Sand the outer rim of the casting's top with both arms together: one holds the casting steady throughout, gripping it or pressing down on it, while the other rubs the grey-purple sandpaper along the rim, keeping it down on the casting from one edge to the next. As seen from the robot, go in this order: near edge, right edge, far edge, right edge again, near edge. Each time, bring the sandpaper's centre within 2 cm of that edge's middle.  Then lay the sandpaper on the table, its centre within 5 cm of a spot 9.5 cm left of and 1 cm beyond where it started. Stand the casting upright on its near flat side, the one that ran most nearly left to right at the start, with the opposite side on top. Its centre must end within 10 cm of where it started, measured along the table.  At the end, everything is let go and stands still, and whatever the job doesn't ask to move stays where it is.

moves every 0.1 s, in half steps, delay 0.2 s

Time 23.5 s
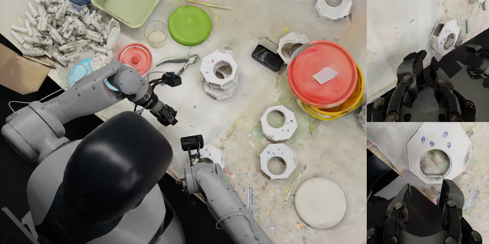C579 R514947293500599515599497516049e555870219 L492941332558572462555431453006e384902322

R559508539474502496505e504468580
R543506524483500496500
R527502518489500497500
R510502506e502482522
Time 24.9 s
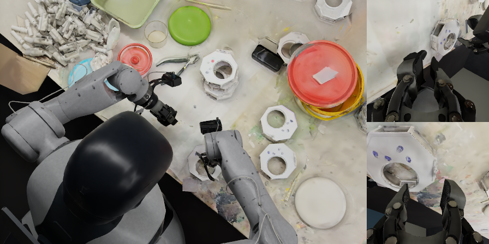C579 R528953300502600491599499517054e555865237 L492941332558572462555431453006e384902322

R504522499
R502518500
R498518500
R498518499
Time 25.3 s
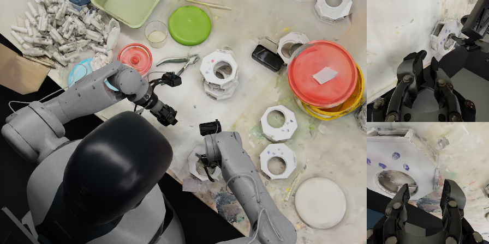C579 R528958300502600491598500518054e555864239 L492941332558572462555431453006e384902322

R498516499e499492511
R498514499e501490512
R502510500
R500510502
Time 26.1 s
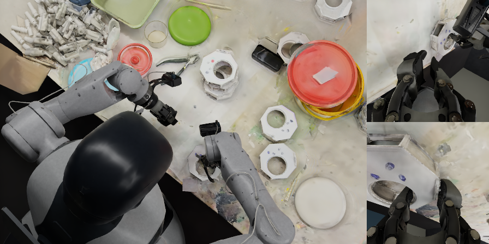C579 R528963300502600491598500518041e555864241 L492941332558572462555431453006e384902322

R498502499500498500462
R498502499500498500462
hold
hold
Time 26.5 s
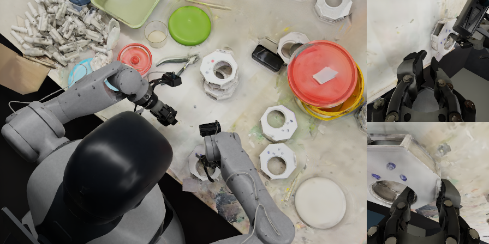C579 R528963300502600491598500518039e554864241 L492941332558572462555431453006e384902322

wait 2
R509494512
R516488523
R521486528
R519484526
R516490523
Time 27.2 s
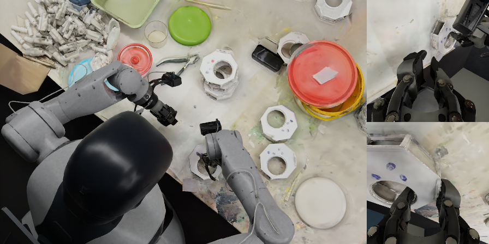C579 R529962302502600490598500519039e554864243 L492941332558572462555431453006e384902322

R514496521
R513498519e498486517
R511498520e498486517
R512496514
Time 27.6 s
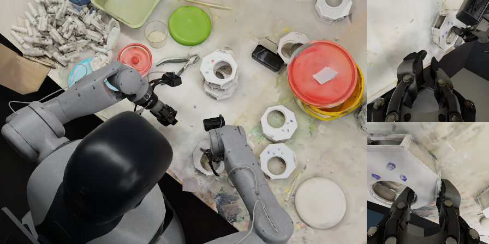C579 R532962305502600491598500519039e554863245 L492941332558572462555431453006e384902322

R507500511
R503506505
R503504505
hold
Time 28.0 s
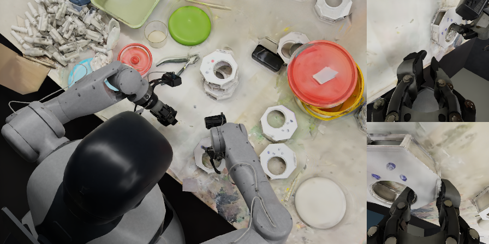C579 R533962307502600491598500519039e553862247 L492941332558572462555431453006e384902322

hold
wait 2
R502502501500502500515
R502502501500502500515
R502502501502502500513
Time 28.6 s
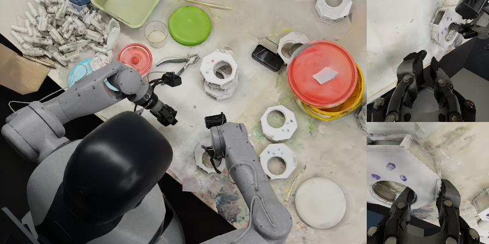C579 R533963307502600491598500519039e553863247 L492941332558572462555431453006e384902322

R501498504
R502496501
R502498501
hold
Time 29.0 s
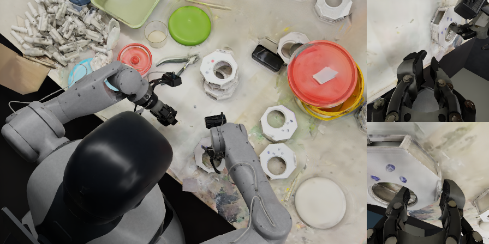C579 R533963307502600491598500518052e553863247 L492941332558572462555431453006e384902322

R500482502
R500466502
R500444502
R500430502500498500500
R490442494503482503500
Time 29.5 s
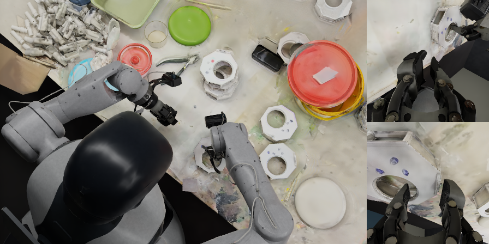C579 R533959307502600491598500518052e554861246 L492941332558572462555431453006e384902322

R480458485508466506500
R472482472508456508505
R469496469506452509505e513476476
R467502467506450509506e509480479
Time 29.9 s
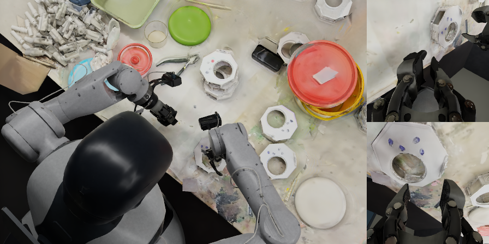C579 R530949305500600494594502534053e557855242 L492941332558572462555431453006e384902322

R467500467508450506500
R467502467508452508505
R464504466506452509500
R467502467506452509505
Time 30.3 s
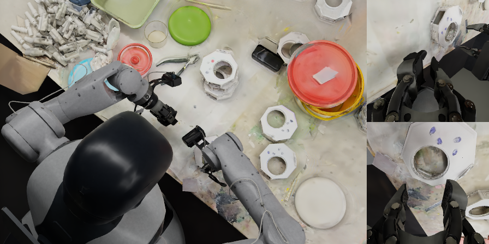C579 R523949299495600499575504566060e559852237 L492941332558572462555431453006e384902322

R465502468506450509500
R467502467506452509500
R464502466506452509500e503510472
R467502467506452509505e503514470
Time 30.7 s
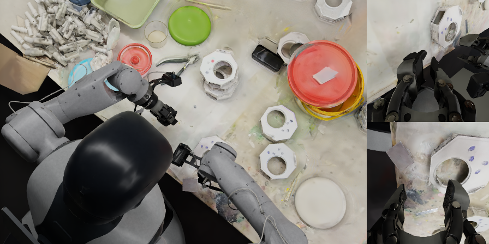C579 R515950293489599501547504588065e560851233 L492941332558572462555431453006e384902322

R463504468507454511505
R468502473504462509505
R473502474504470507500
R483502484503480503500
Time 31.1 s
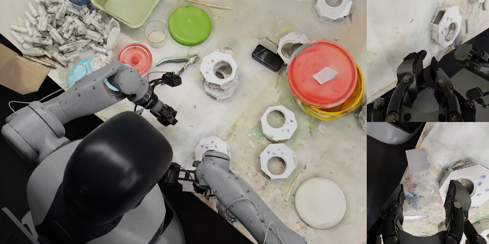C579 R509950288482598502514501599070e561853229 L492941332558572462555431453006e384902322

R488504486501488504500
R492502494e502490508
R497502495e501488510
hold
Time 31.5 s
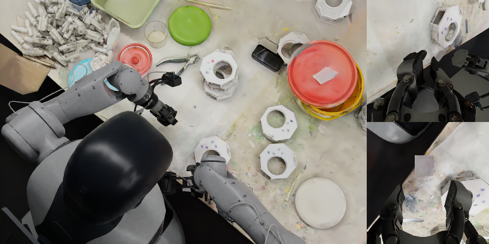C579 R506950285479598501501499600071e561853227 L492941332558572462555431453006e384902322

hold
hold
hold
R492526502500500500494
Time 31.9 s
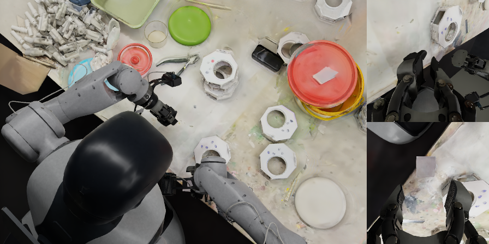C579 R506950284479598501501499600071e561852228 L492941332558572462555431453006e384902322

R489548505500500500494
R487550499
R489542499498500500495
R492536500498500500495
R491532498e493510522
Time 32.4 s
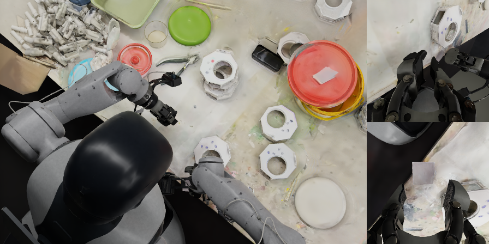C579 R505958286479598501501499600065e560856231 L492941332558572462555431453006e384902322

R494526500e495504520
R499518494
R500514494
R498512490
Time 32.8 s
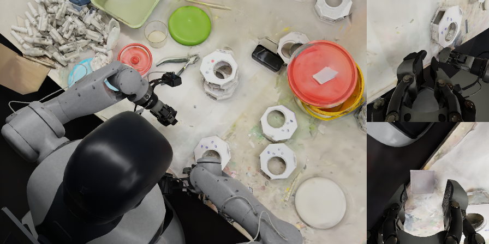C579 R503963286479598501501499600061e559858234 L492941332558572462555431453006e384902322

R498512490
R499512490
R499512488
R499508490
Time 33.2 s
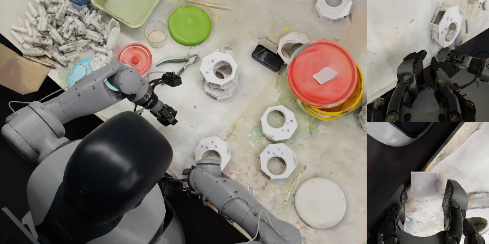C579 R503965285479598501501499600061e558859234 L492941332558572462555431453006e384902322

R500506494
R500506494
R500506492
R500504492
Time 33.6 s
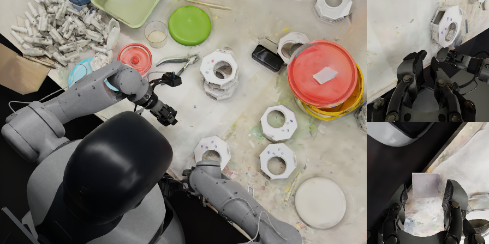C579 R503966284479598501501499600061e558859234 L492941332558572462555431453006e384902322

R500504494
R500506494
R500506492
R500504494
R500504494
R500504494
R500504494
R500504494
R499498496
R500492498
R500494500498500500494
R503498503500500500494
R503498503502500500489
R501498504502500500490
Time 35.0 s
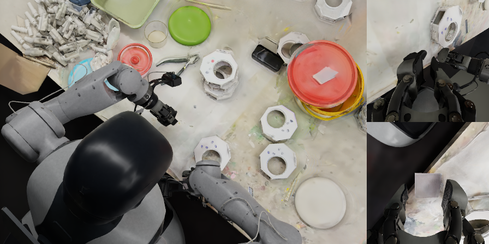C579 R503965283479598500501500600058e558859234 L492941332558572462555431453006e384902322

R500498502500500500493
hold
hold
hold
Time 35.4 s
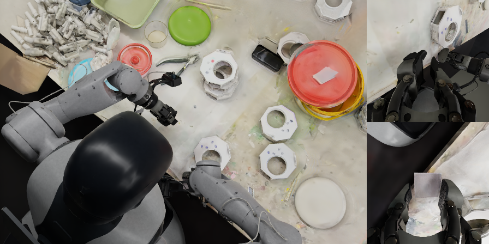C579 R503965283479598500501500600047e558859234 L492941332558572462555431453006e384902322

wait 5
R500500500500500500494
R500500500500500500494
R500500500500500500489
R500500500500500500489
R500500500500500500489
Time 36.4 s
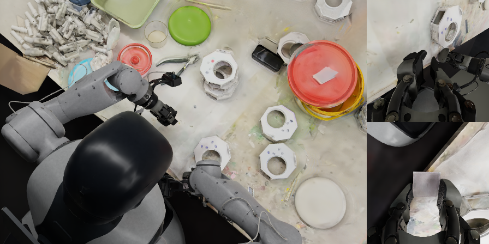C579 R503965284479598500501500600041e558859234 L492941332558572462555431453006e384902322

R500500500500500500494
R500500500500500500494
R500500500500500500494
R500500500500500500504
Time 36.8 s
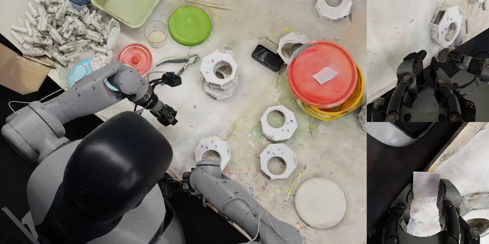C579 R503965284479598500501500600041e558858234 L492941332558572462555431453006e384902322

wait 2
R502482501
R503464503
R509442512502508500500
R515430517502518500500 Le485490520
R518446522502534500500 Le482488525
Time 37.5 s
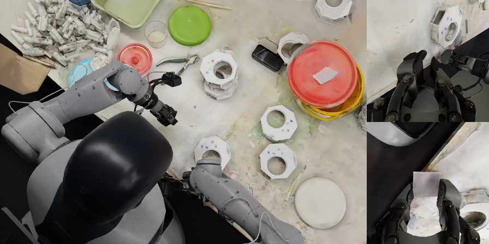C579 R503961284479598500502500600041e559856233 L492941332558572462555431453006e384901323

R520466524502548500500
R519484518500552500500
R517490518500552500500
R513496517500552500500 Le486490520
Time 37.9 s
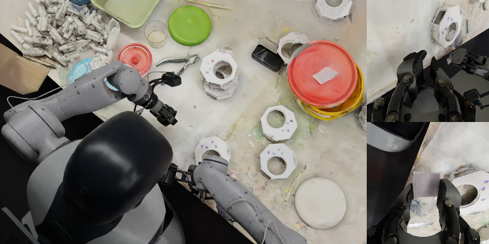C579 R507951288480598506528500596041e561852229 L491941332557572462556431453006e382900325

R512500514500552500500 Le485488522
R512502514500552502500e497530478
R510502514499552502500e495532479
R509504512499554502500 L511506493500498498500
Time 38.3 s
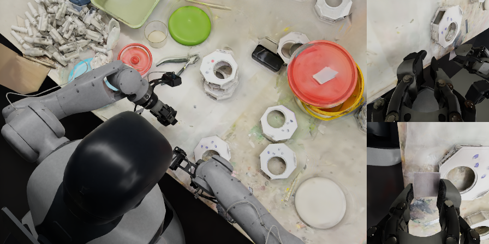C579 R510950293485598514562499578041e561854226 L492941332558572462555431453006e382899327

R510504514500554500500 L522510488
R512504514500552500500 L544520477e532510504
R508502515500550502500 L563526472500496500500e550514502
R507502513499542502500 L564526469
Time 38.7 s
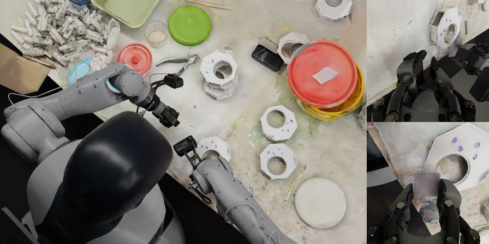C579 R513950296491598519587499549041e560859224 L495943331558572462555431454006e384900327

R504504509499534502500 L557522471
R503504505500522500500e493520496 L537516482
R499504502500514500500e495518495 L524510490
R498502500500506502500 L510506498
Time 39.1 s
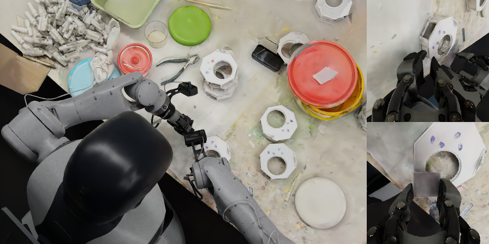C579 R516950299496598520597499522041e559862224 L506947325559572463556431454006e392903326

L504504499
hold
hold
hold
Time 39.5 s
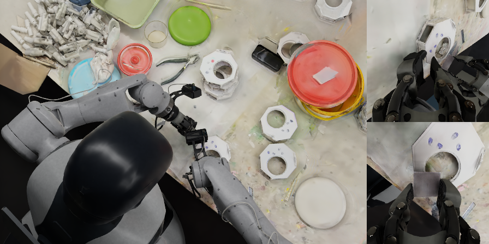C579 R515950299497598521598499519041e558864223 L508948324559572463556431454006e395903326

hold
hold
hold
hold
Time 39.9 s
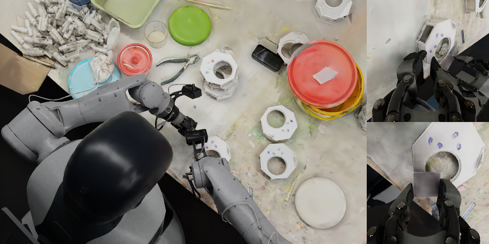C579 R515951299496598521598500518041e558864223 L508948324559572463556431454006e395903326

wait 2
R500506500500500498500 L517512487
R500510498 L531522478
R498510499 L534522473
R498510499500500498500 L526520481
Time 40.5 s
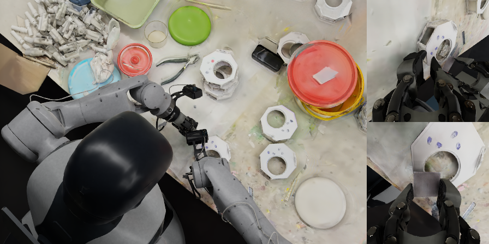C579 R516951299497598521598499518041e558864223 L510950323559572464556431455006e396904326

R498510500 L521520484
R496510499501500498500 L515516488
R496510501 L510514491
R496512499499500496500 L505514497
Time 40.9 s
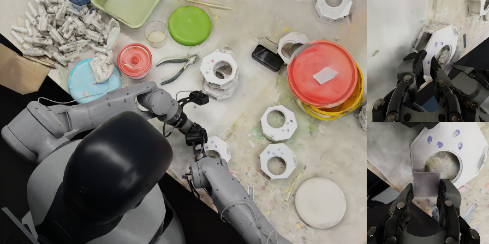C579 R516953299498598521598498517041e558865224 L515955320559572463556431455006e400905324

R498510499 L503512497
R496508499 L503508497
R498508500 L500512498
R498508500 L499516496
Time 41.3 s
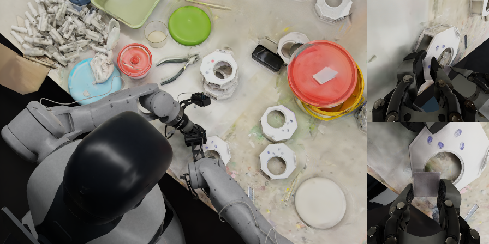C579 R515955299500598521599496517041e557866225 L516957319559572463556431454006e402905323

R498506499 L497518497
R498504500 L493516498
R498506500 L491516498
R498504500 L491516498
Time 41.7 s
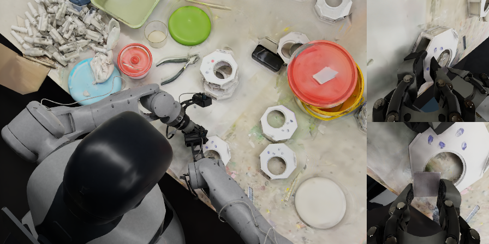C579 R515956299500598520599496517041e557866225 L517957319560571463555430454005e402905323

L491516498
L491516498
L491516498
L491516498
L491516498
L491516498
L491516498
L491516498
L491516498
L491516498
L491516498
L491516498
R511500493496500501500 L491516498
R521500486492500502500 L491516498
R533498485488502503500 L491516498
